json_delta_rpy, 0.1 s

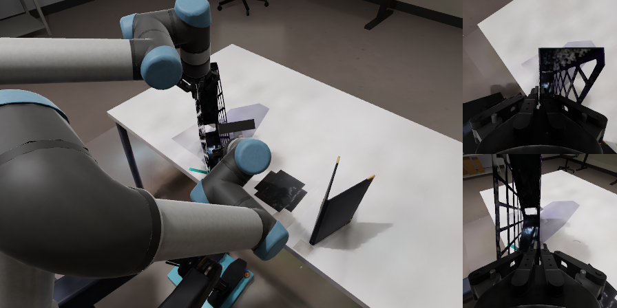R 649 -32 147, 41 62 -67, 83 -55 0, 4. L 665 119 264, 15 23 -96, 84 -55 -1, 4. Camera 175 -481 815, 50 47 -73, 69 -73 0

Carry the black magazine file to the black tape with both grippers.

{"right": {"position": {"x": -0.9, "y": -11.6, "z": 9.8}, "rotation": {"roll": 0.0, "pitch": 0.0, "yaw": -3.5}, "grip": 0.00}, "left": {"position": {"x": 8.0, "y": -13.7, "z": 9.4}, "rotation": {"roll": 0.0, "pitch": 0.0, "yaw": -3.6}, "grip": 0.00}}
